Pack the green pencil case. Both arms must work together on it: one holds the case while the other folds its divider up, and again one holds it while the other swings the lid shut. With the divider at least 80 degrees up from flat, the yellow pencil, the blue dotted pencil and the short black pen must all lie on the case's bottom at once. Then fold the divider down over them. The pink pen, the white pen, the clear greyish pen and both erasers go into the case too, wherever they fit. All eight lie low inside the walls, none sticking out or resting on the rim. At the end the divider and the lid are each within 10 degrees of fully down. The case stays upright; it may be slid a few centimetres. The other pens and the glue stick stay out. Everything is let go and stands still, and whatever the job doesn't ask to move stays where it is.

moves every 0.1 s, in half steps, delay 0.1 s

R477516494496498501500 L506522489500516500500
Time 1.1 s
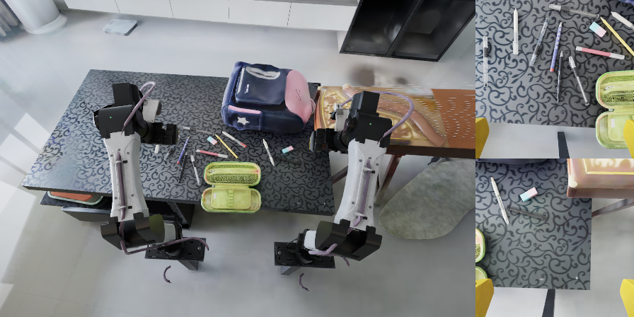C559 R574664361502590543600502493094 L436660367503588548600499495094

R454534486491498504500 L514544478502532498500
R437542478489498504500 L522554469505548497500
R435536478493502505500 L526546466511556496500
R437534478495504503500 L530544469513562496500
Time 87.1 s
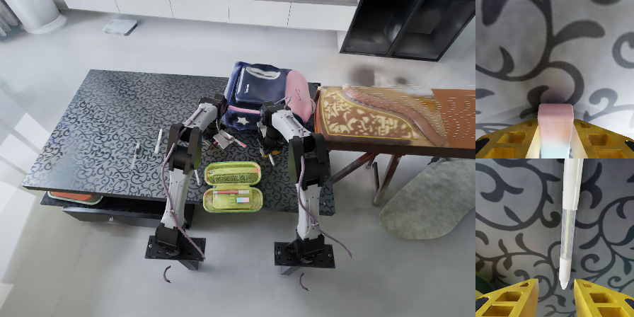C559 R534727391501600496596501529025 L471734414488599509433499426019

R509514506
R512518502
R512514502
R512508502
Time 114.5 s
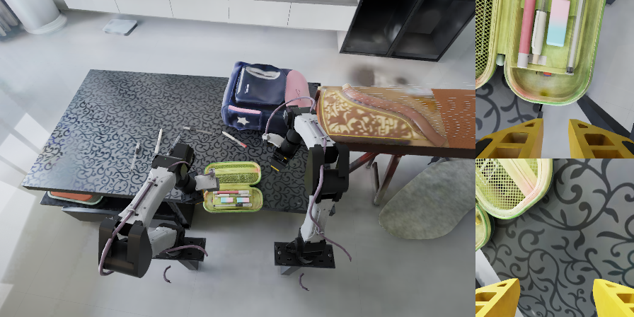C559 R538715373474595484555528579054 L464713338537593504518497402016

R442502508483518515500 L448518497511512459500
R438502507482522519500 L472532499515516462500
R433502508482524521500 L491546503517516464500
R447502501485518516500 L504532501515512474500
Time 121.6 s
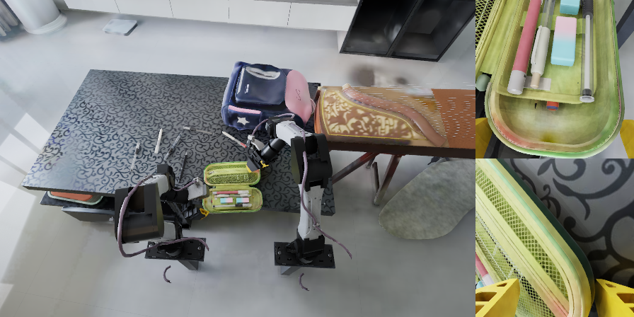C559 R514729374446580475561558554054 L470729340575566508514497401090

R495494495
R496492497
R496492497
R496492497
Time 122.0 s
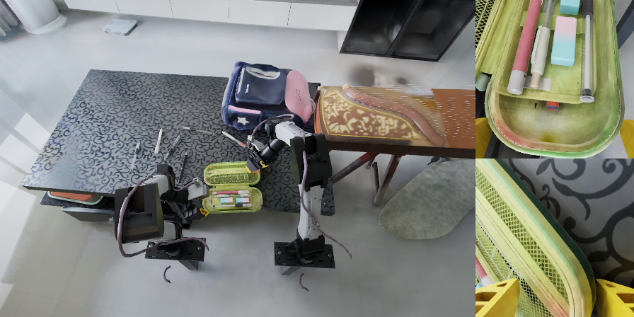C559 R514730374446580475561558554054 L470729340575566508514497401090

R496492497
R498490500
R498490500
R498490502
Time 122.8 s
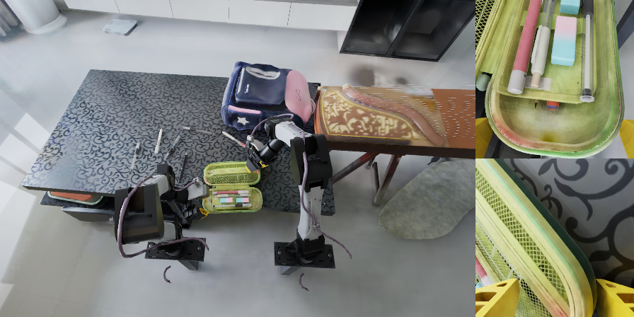C559 R514729374447581476561557555054 L470729340575566509514498401089

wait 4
R494488499507496497500
R488476500512494492500
R489460496521486486500
R489452492528482483500
R492452486530478481500
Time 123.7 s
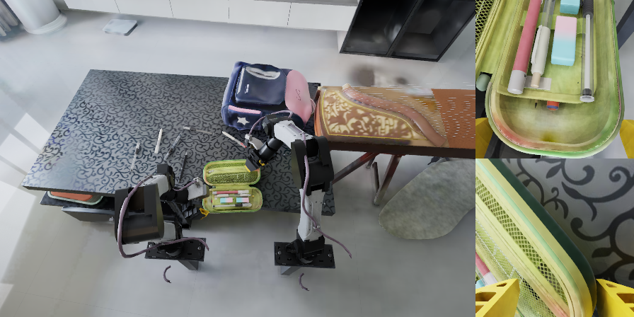C559 R514725374453586481562548562054 L470729340575566509514497401089

R496456479530476481500
R501466474528474481500
R503474472528474481500
R505478470528472479500
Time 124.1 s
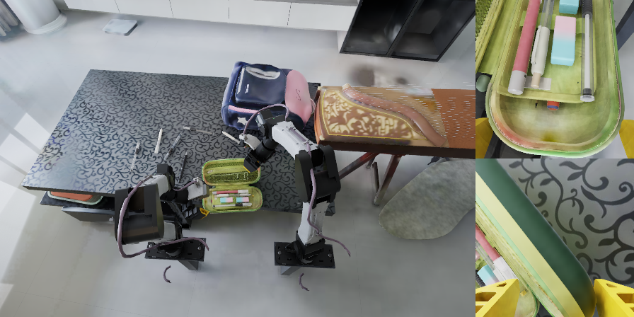C559 R513716371463592492559530575054 L470729340575566509514497401088

R507482471529472477500
R511488474531474473500
R514492476534476472500
R520496479534480468500
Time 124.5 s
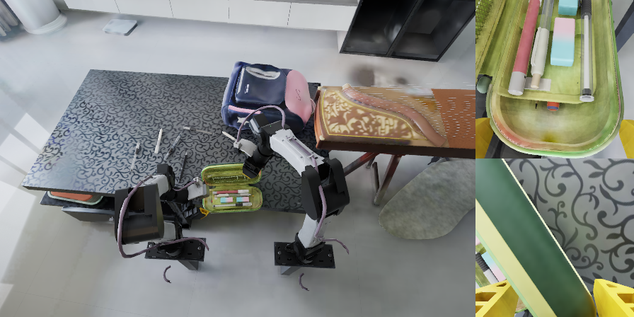C559 R511711363472596503547511588054 L470729340575565509514498401088

R527496485535484464500
R533498488537486462500
R534500490540488460500
R536502492542490461500
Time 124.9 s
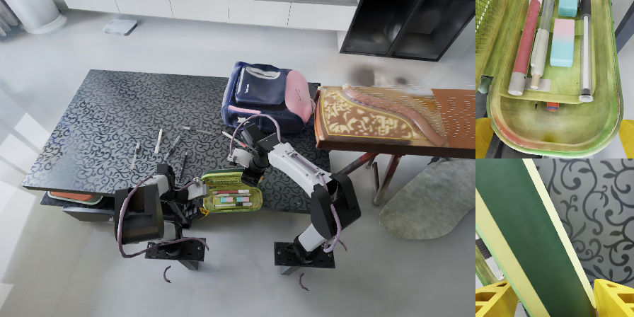C559 R511709357480597514537494593054 L470729340575565509514498401088

R537502497544494461500
R539504499543496463500
R537502499543498465500
R535504500545496465500
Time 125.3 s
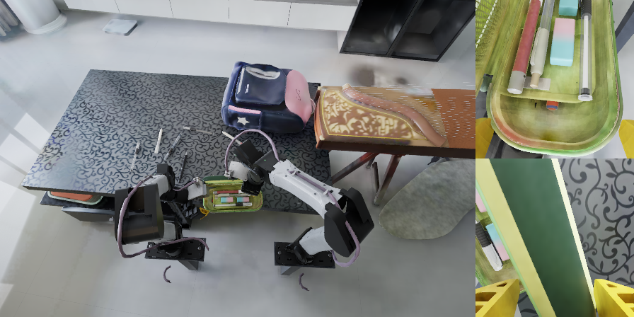C559 R511709351488594531525473593054 L470729340575565509514498401088

R530506501549496466500
R527510497548496468500
R524514492548496468500
R524516490550498472500
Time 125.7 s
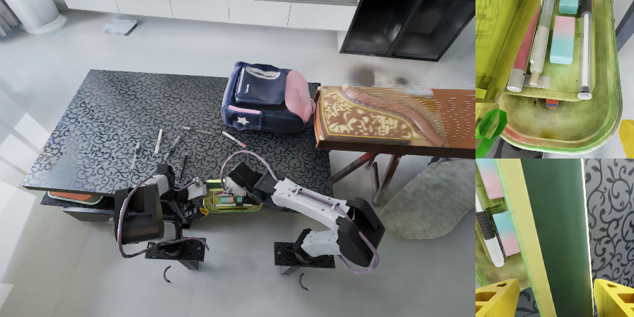C559 R511712345493588548511453588054 L470729340575566509513498401088

R522516490549500476500
R523512494546506480500
R522508500546508484500
R521506506543512489500
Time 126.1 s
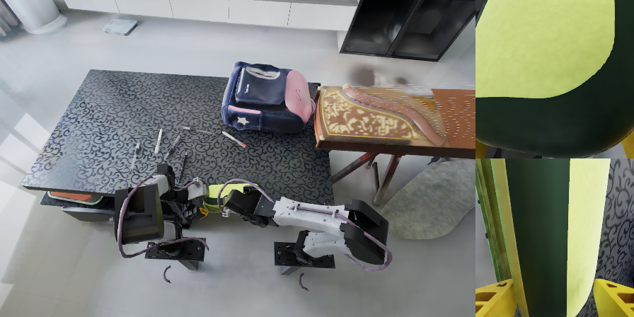C559 R510718337494578562497438578054 L470729340575566509513498401088

R521506506542512491500
R519502508538514493500
R519504508536516494500
R519504509529516495500
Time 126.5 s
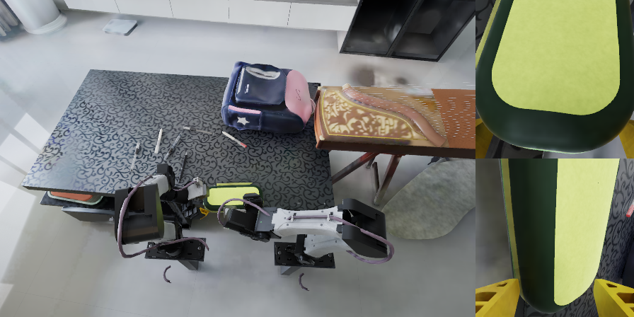C559 R511721333493572570494430571054 L470729340575566509513498401088

R519504509527516497500
R515494509523514498500
R513488506521514498500
R513482504519514497500
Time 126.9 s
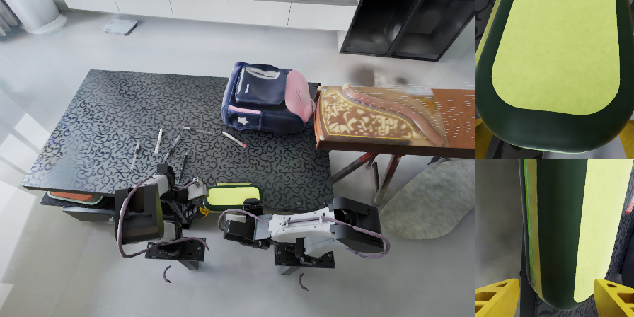C559 R511723330495568573495427568054 L470729340575566509513498401088

R510478502519512497500
R502474511520512502500
R494468513519512506500
R491464515520510504500
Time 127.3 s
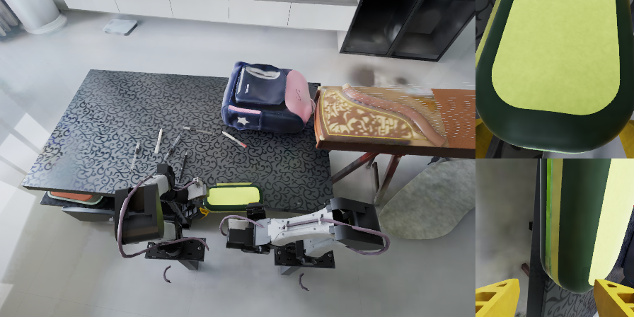C559 R514724326498569573494427568054 L470729340575566509513498401088

R490462512520508504500
R486462512519508506500
R487464514519508506500
R485464518519508506500
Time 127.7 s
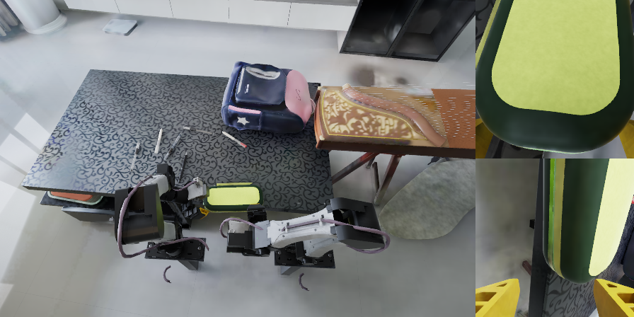C559 R515723324498569573494427568054 L470729340575566509513498401088

R487466518520508504500
R486466520520508504500
R486468520520506504500
R486470522520506504500
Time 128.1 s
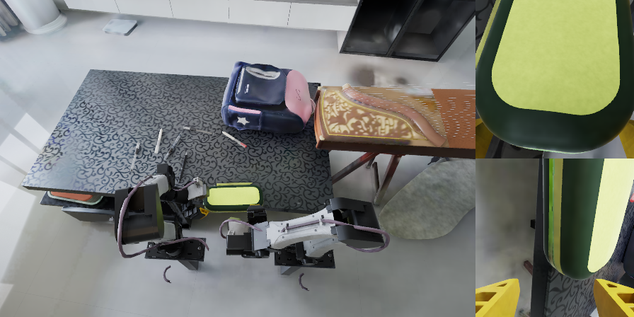C559 R515722323498569573495427569054 L470729340575566509513498401088

R486470522520506504500
R486470524520506502500
R486470524520506502500
R490474523518504501500
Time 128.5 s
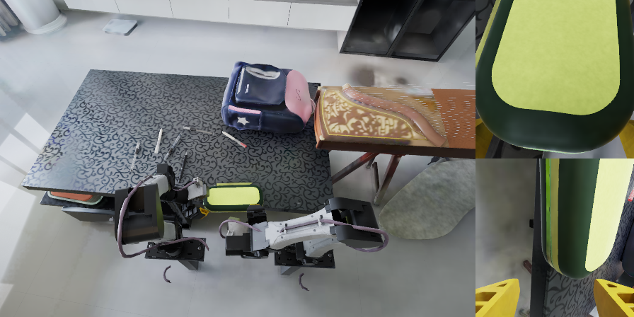C559 R514721324499568574496426567054 L470729340575566509513498401088

R495480517514502502500
R498486512510502500500
R499492508506502499500
R499496504
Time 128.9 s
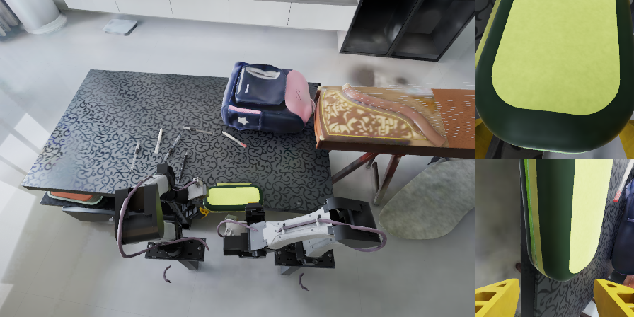C559 R513718326499563578497422563054 L470729340575566509513498401088

hold
hold
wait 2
L500500500500500500514
L500500500500500500507
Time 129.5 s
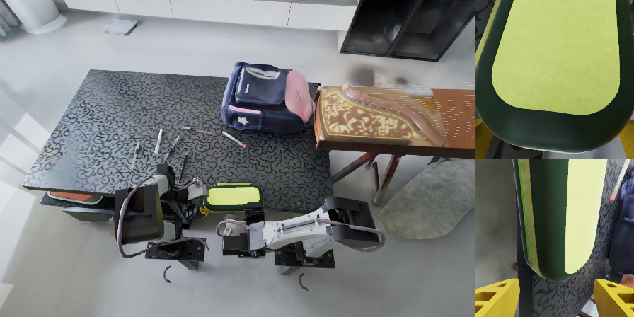C559 R512718326499562579497421562054 L470729340575566509513498401089

hold
hold
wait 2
R514476501496500501500 L494492513506498501500
R528450503492500501500 L485484526510494502500
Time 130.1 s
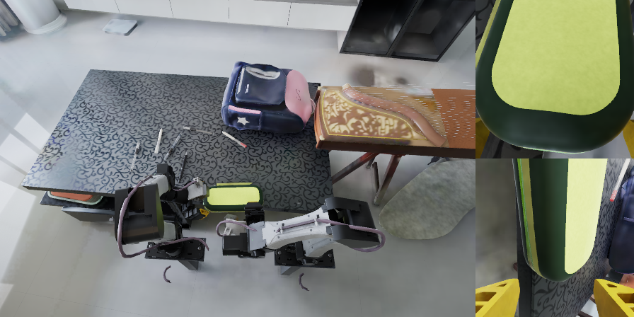C559 R513718326500562579497421562054 L470729340575566509513498401094

R528438503491498504500 L482480533514492502500
R531452506477496506500 L462460528512492512500
R543472508465494502500 L447442515508494522500
R536488502466492498500 L450448515512498523500
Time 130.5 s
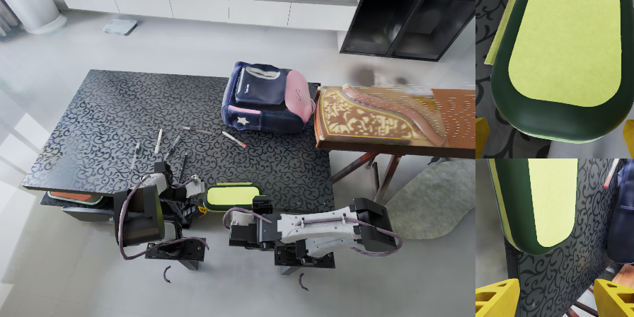C559 R520708328502567574502426567054 L467725341573567511517497401094

R537494499460486495500 L451456522513502529500
R541498499457484492500 L454464516506502532500
R533496496462484495500 L460468517507502528500
R514498490468478498500 L460470519507500528500
